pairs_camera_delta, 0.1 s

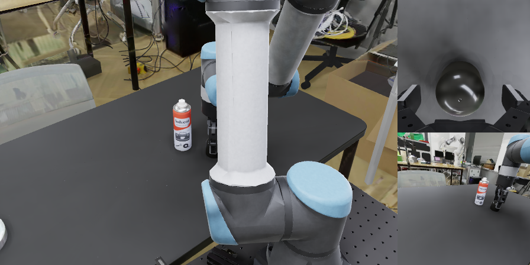R 46 28 1213, 1 81 58, -8 58 -81, 85. Camera 776, 0 -81 -59

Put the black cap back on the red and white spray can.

position x=+1 y=+5 z=+5 rotation rx=+0.0 ry=+0.2 rz=+0.2
